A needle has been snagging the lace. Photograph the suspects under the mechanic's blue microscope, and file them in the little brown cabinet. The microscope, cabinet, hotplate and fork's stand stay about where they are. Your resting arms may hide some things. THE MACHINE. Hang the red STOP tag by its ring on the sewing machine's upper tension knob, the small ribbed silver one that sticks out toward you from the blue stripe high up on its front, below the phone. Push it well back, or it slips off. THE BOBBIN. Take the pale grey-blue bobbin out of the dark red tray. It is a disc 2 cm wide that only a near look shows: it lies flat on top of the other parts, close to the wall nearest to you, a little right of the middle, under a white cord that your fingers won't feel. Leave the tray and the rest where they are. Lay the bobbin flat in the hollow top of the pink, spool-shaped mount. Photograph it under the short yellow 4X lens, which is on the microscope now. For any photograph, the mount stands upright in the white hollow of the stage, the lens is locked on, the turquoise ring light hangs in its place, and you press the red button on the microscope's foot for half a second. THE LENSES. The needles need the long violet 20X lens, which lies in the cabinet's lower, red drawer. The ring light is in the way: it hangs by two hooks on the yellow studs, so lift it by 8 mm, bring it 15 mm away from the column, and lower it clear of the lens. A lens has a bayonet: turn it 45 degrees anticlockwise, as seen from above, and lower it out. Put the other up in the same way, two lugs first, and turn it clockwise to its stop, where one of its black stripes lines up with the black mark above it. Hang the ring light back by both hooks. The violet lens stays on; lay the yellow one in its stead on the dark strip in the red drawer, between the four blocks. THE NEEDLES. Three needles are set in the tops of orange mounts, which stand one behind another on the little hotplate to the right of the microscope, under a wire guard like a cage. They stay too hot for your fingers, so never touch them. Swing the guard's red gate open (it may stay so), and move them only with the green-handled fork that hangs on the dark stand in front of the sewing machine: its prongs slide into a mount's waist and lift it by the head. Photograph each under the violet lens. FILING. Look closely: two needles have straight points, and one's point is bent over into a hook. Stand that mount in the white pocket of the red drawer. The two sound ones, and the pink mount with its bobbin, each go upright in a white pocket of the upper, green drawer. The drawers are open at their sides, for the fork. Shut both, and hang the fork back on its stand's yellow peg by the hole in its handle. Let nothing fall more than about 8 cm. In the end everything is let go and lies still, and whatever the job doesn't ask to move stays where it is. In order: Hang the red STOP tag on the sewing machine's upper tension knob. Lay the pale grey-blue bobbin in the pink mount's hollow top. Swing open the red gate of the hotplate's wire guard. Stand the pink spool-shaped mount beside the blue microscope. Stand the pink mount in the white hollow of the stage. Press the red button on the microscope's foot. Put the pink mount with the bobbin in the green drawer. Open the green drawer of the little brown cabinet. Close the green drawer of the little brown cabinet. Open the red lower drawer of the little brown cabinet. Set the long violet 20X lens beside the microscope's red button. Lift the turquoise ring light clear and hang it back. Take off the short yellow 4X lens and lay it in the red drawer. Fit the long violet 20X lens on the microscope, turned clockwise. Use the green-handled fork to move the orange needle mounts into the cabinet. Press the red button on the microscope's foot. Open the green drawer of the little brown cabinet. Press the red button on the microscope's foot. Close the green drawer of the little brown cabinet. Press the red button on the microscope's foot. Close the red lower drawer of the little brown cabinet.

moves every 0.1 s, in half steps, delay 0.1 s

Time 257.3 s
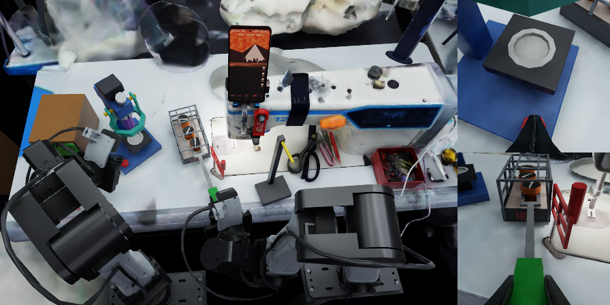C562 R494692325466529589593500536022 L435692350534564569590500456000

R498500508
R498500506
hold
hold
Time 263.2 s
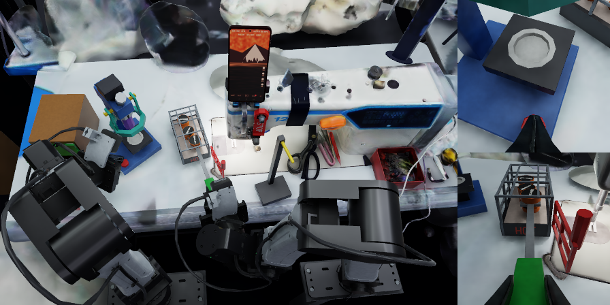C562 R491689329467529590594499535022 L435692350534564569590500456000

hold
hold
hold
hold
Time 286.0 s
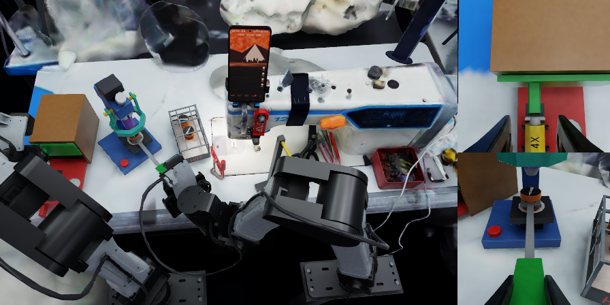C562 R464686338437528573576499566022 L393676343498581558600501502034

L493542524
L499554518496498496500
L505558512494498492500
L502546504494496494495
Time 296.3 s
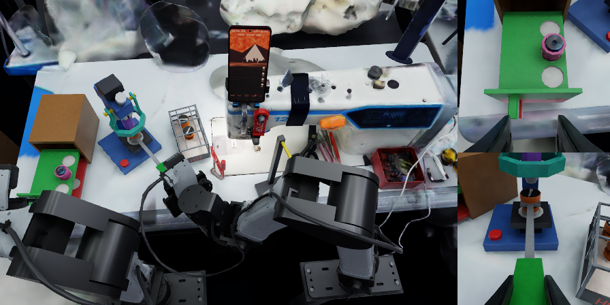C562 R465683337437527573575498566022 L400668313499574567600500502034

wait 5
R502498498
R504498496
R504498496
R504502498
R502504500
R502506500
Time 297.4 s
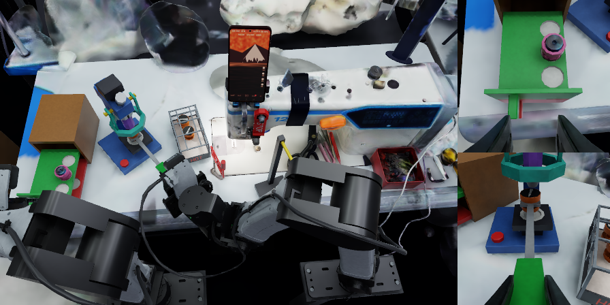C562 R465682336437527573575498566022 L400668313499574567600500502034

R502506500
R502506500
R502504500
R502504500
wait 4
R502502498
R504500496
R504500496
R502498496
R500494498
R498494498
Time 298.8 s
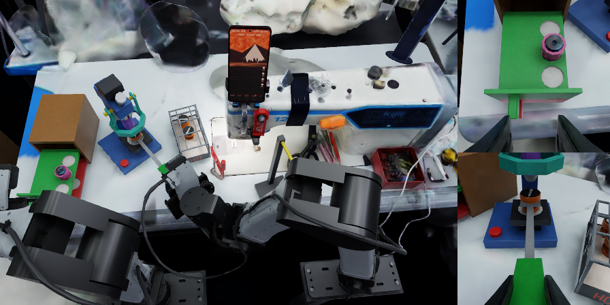C562 R466683336437528573575497566022 L400668313499574567600500502034

R498494498
R498494498
R498494498
R498494500
R500494500
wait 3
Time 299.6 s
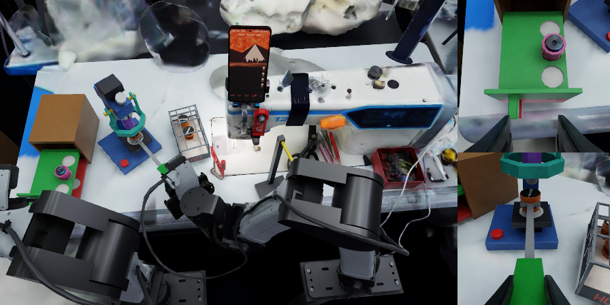C562 R466682336437527573575498566021 L400668313499574567600500502034

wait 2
R508498492
R517494485498502502490
R525490473500496502490
R530486465500492500490
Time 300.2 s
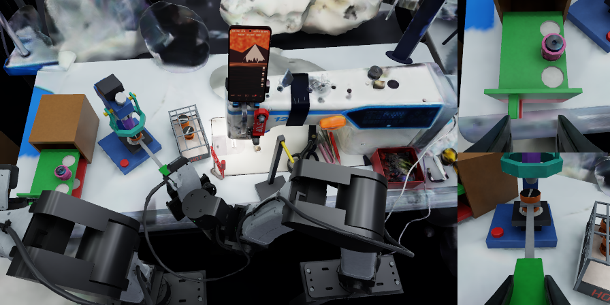C562 R467682334437527573575498566022 L400668313499574567600500502034

R542494464500486496490
R546500464498482494490
R538498456498466492490
R525490445498454492490
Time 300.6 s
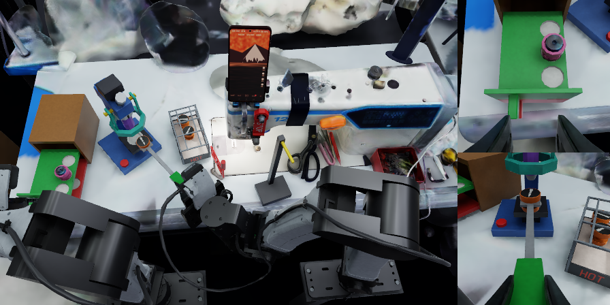C562 R476680328432528568570499571022 L400668313499574567600500502034

R495484446498436492490
R472484453496424490490
R447480477498422490490
R430472491500424492490
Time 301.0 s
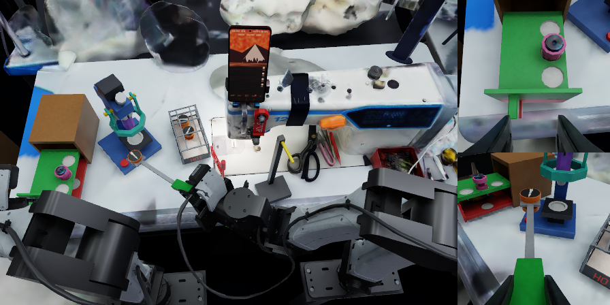C562 R477675324418529550552499585021 L400668313499574567600500502034

R405462511502438498490
R393472525502454500490
R393498525500466496490
R397510527498474494490
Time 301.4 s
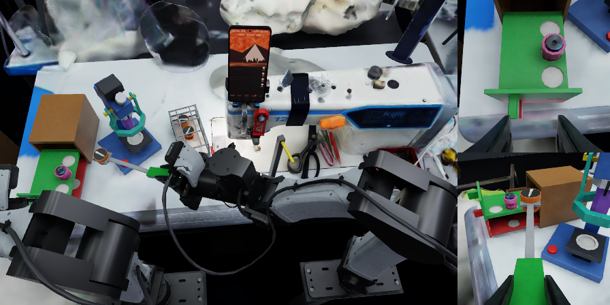C562 R460668330408527528529499596022 L400668313499574567600500502034

R408508530500480496490
R414506534502484498490
R426518535502488498490
R430530535502490498490
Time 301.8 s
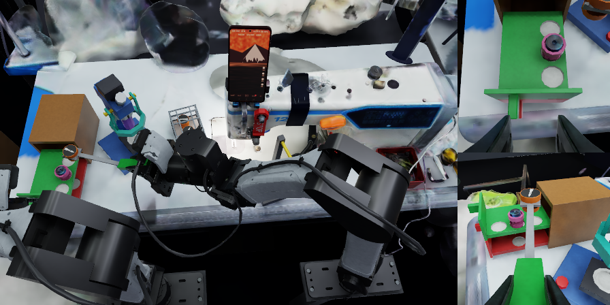C562 R446667335406527522522499597022 L400668313499574567600500502034

R451534528500492498490
R469530521500494498490
R485518513
R490510510
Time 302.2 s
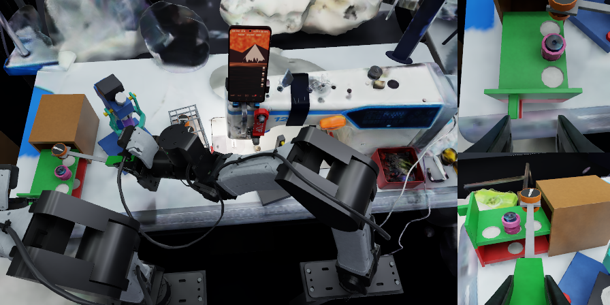C562 R441671337406528521521499598022 L400668313499574567600500502034

R490506510
R490508510
R490508510
R490508510
R494508508
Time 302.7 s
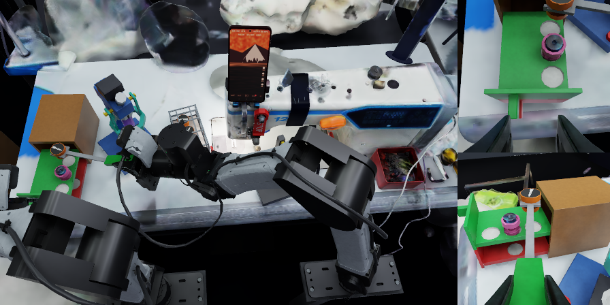C562 R440671338406528520520499598022 L400668313499574567600500502034

R498504504
hold
R498496500
R498496500
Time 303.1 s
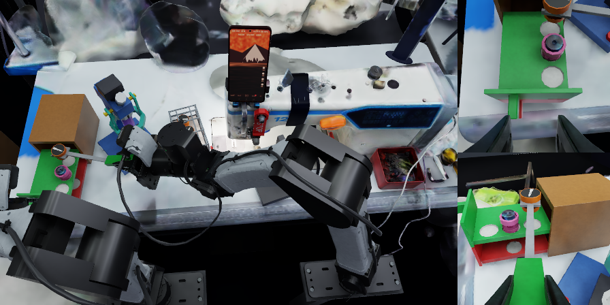C562 R440672339406528519519499598022 L400668313499574567600500502034

hold
hold
hold
hold
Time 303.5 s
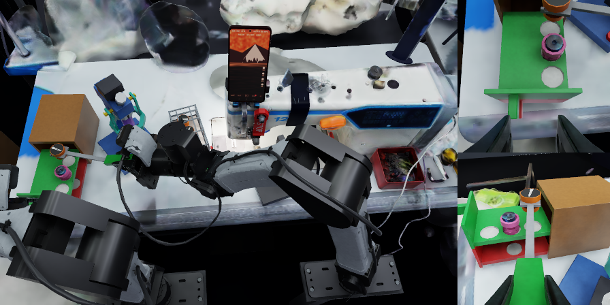C562 R439672339406527519519498598022 L400668313499574567600500502034

hold
R500506504
R502514506
R502512506
R502508506
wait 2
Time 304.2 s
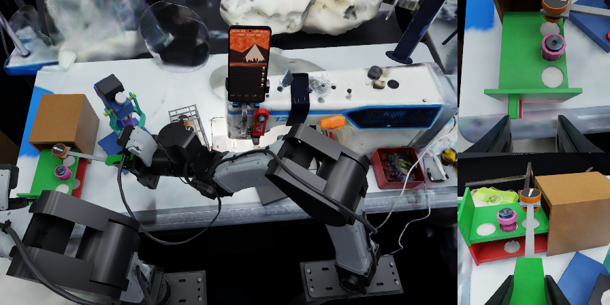C562 R440673340406528519519499598022 L400668313499574567600500502034

R500508500502500502490
R500518500
R502532500
R504544498498500498490
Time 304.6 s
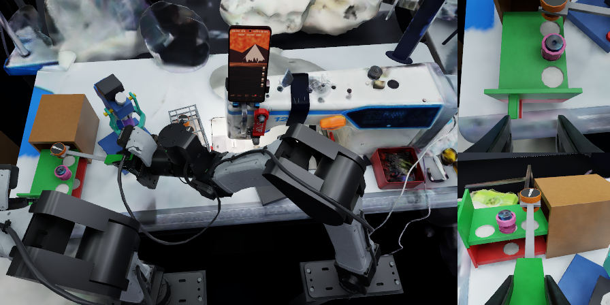C562 R439674340405526519519498598022 L400668313499574567600500502034

R506536496
R508526496
R508516494
R508512494
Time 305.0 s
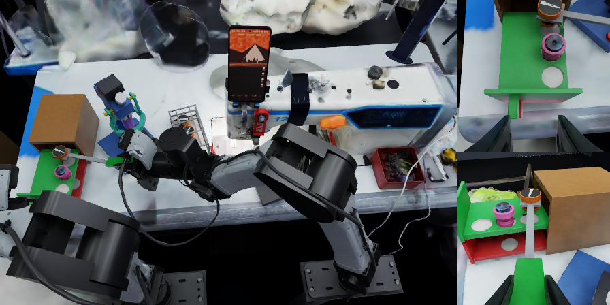C562 R438677340405526519519498598022 L400668313499574567600500502034

R510516494
R510516494
R508514494
R504508498
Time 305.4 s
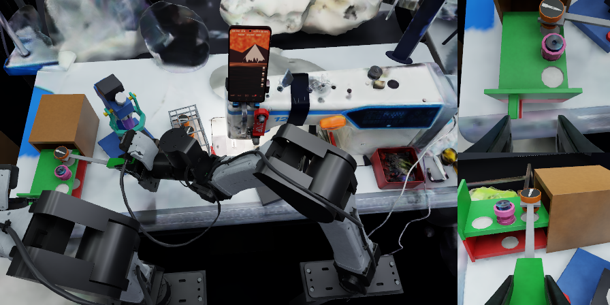C562 R439679340406527519519498598022 L400668313499574567600500502034

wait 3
R502508498
R502514498
R500512498
R498508500
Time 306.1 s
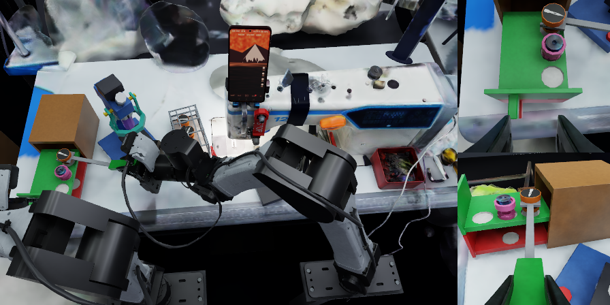C562 R440680339406528519519498598022 L400668313499574567600500502034

R498504500
hold
hold
hold
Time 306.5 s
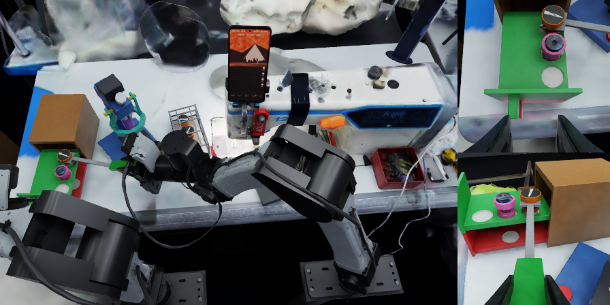C562 R440680339406528519519498598022 L400668313499574567600500502034

hold
hold
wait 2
R500508500
R500514500
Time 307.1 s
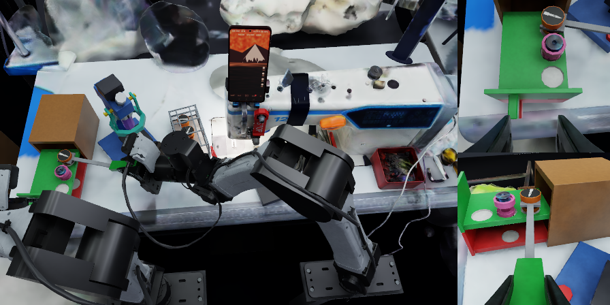C562 R440681339406527519519498598022 L400668313499574567600500502034

R500514498
R500510498
hold
hold
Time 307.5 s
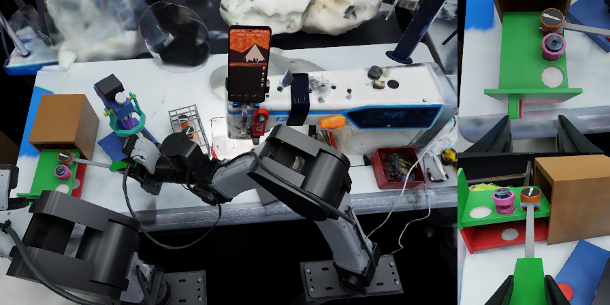C562 R439682340406527519519498598022 L400668313499574567600500502034

R502504498
R502504498
R502504498
R500504498
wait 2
R504504500
R508504500
R506504500
hold
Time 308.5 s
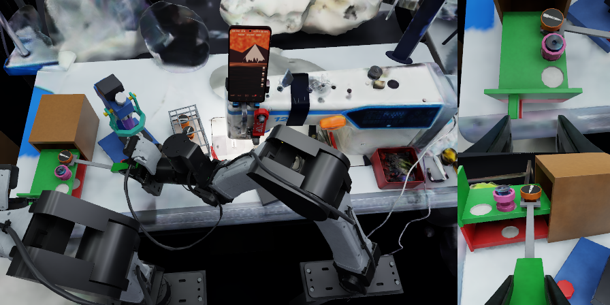C562 R440683339406528519519498598022 L400668313499574567600500502034

R502496502
R502496502
R502496502
hold
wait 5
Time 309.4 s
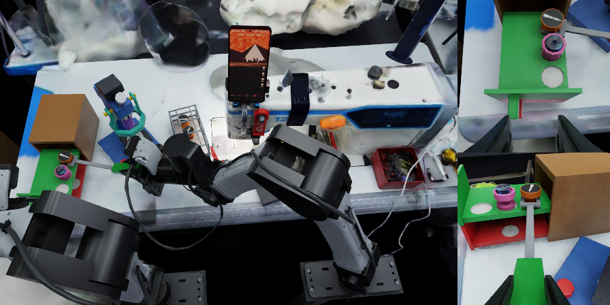C562 R440683339406528519519499598022 L400668313499574567600500502034

R504498500
R506498498
R506496498
R504496498
R502496500
R502496500
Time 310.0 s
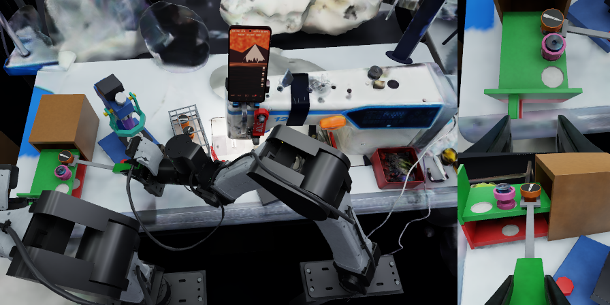C562 R441683339406527519519498598022 L400668313499574567600500502034

R502496500
R502496500
R502496500
R500496500
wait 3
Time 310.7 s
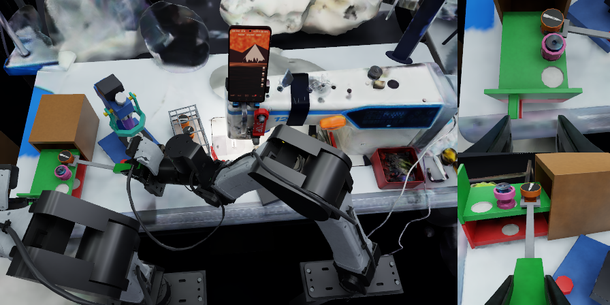C562 R441683339406528519519499598022 L400668313499574567600500502034

hold
R502498500
R506498498
R506498498
R504498500
hold
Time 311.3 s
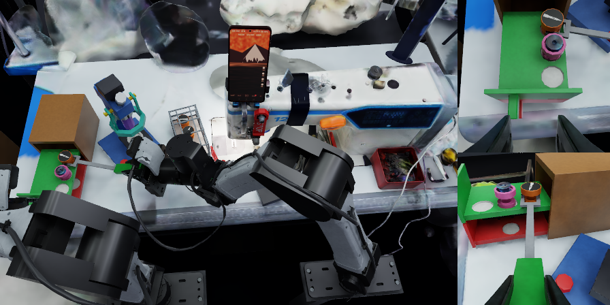C562 R442683339406528519519499598022 L400668313499574567600500502034

hold
hold
R502498500
R504496500
R504496498
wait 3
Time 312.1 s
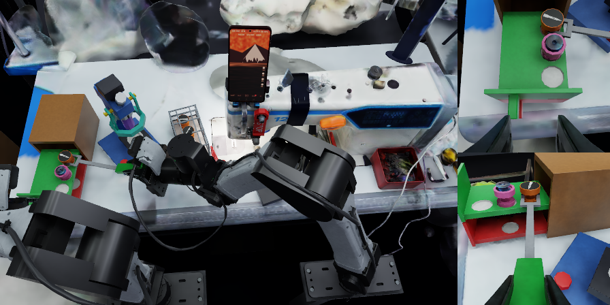C562 R443683339406528519520499598022 L400668313499574567600500502034

hold
R502498498
R502496498
R502496498
R500496500
hold
R500496500
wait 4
R498496502
hold
hold
R502498500
R506498500
R506498500
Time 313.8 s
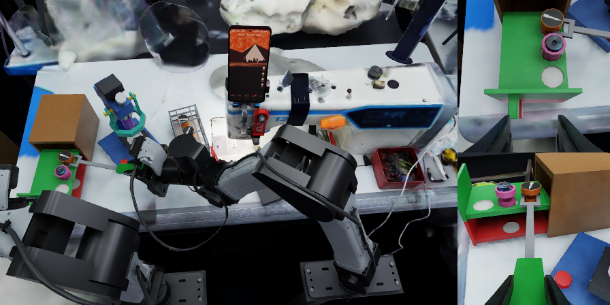C562 R443683339406528519519499598022 L400668313499574567600500502034

hold
hold
hold
hold
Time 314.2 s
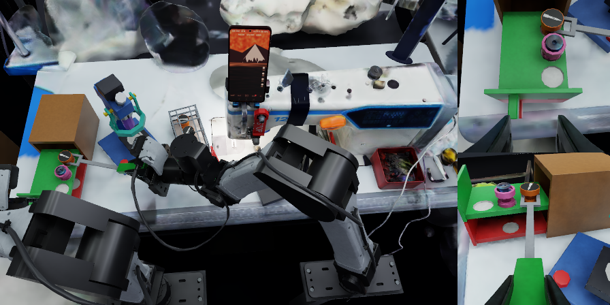C562 R444682339406527519519499598022 L400668313499574567600500502034

hold
R502500498
R506500498
R506500498
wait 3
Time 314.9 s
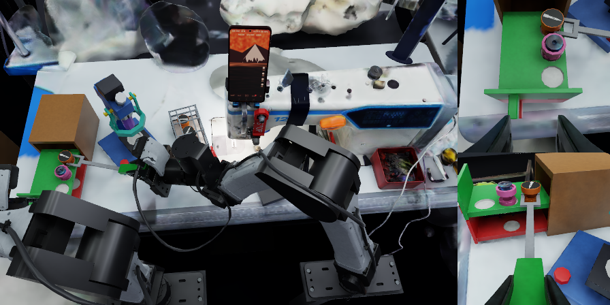C562 R445682338406528519519499598022 L400668313499574567600500502034

hold
R502500500
R506502498
R506500498
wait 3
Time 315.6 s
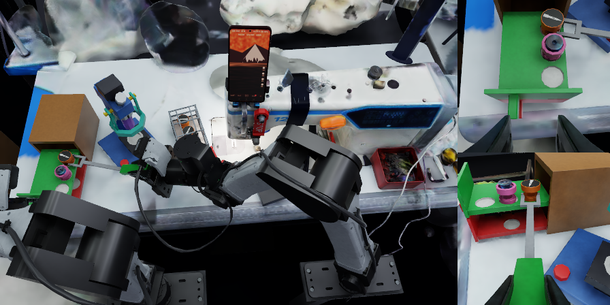C562 R445682338406528519519499598022 L400668313499574567600500502034

hold
hold
R502500500
R506500498
R504500498
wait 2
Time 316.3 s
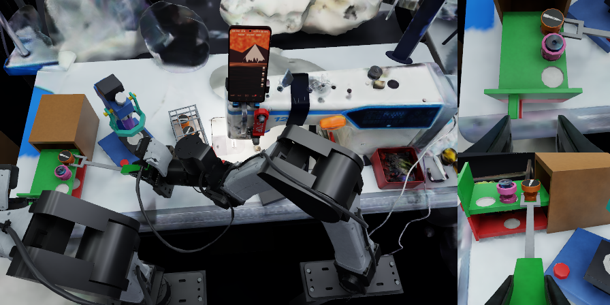C562 R446682338406528519519499598022 L400668313499574567600500502034

hold
R514494501 L513488515502508496495
R530490501500504500490 L525476531504518492495
R555482491498510500490 L539462558512530497492
R569476481498514502490 L552454581518540503492
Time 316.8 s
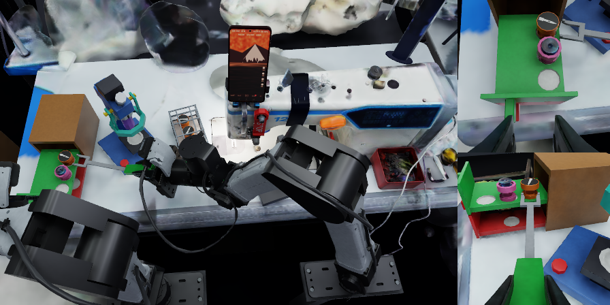C562 R451681337406528520521499598022 L401666316504574567600499496028

R581480476498526500490 L578486594522544507492
R585484478498536500490 L593516597524544509492
R603486477498554500490 L602548589522538509492
R619482472498566502490 L594562583520530507492
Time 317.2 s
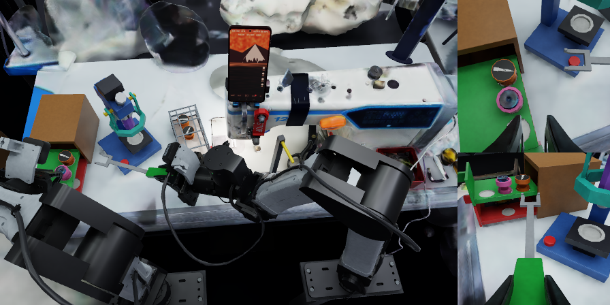C562 R464678333409529530531498595022 L414668329519569570596500474017

R619498480498582502490 L570566585520520509493
R614516495500594502490 L554568595520514509494
R600538503498600498490 L544568588514510505495
R598546503498602498490 L540572582508508496495
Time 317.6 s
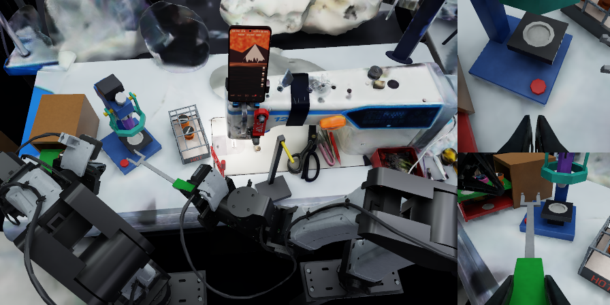C562 R479676323422527556558498582022 L430682340530566568591501458005

R601544487504594496490 L521558559504502496500
R610554469508588490490 L508540540502498498500
R596552461506570490490 L495516526504496502500
R580542460504556492490 L491504516504496502500
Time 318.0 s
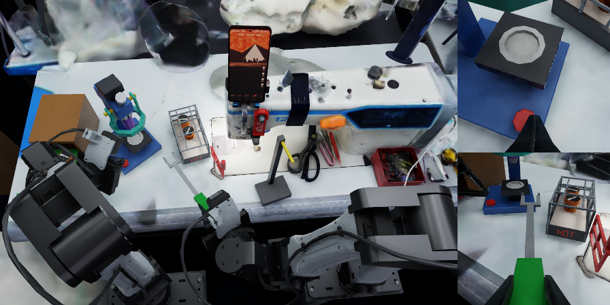C562 R489682315446528579582498557021 L436692348536565567589498454000

R555536481504546498490 L496504508
R540540494504540500490 L498504504
R531540518508530496490 L500506502
R521532531510520496490 L500506500
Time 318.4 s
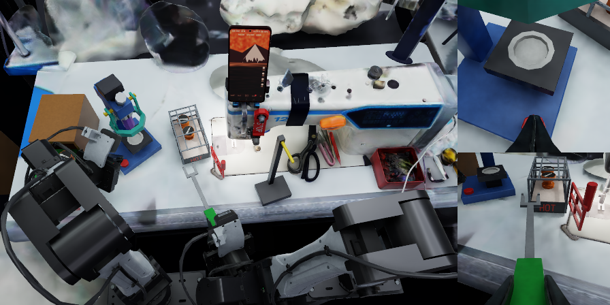C562 R493687310461531587591502541021 L435691350535564569589500455000

R515514527510512496490 L500506500
R513506521510508496490 L502504500
R514504511510506492490 L500504500
R516506507511506488490
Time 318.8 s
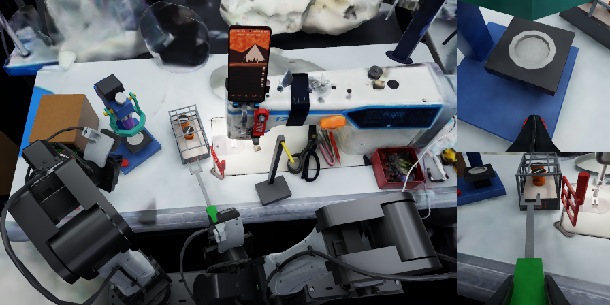C562 R493689312464530588593505537021 L435692350535564569590499456000

R518508507511506486490
R518510507511506486490
R516508507509504488490
R510504504506504492490
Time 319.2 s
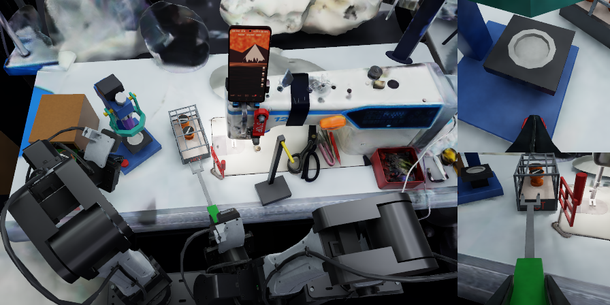C562 R494690313465529589593502536022 L435692350534564569590499456000

R506500502504502496490
R504500502
hold
hold
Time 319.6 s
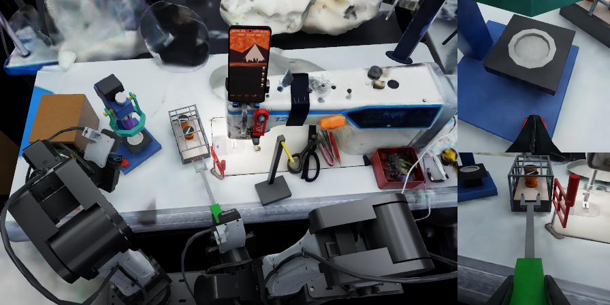C562 R495690313467528590594499534022 L435692350534564569590499456000

hold
R486496507500496504490
R471492517500494508490
R471496527498494508490
R470500533498494506490
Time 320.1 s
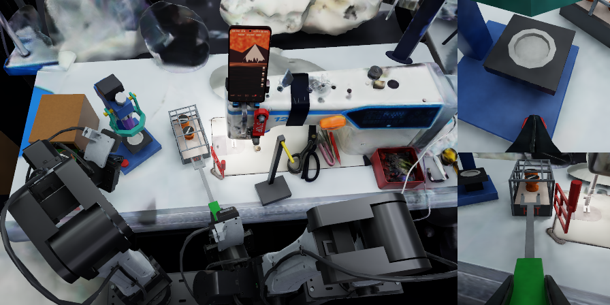C562 R494689315467526591594499534022 L435692350534564569590499456000

R470502533496492506490
R470504533496492506490
R472506533496490504490
R474506531496490504490
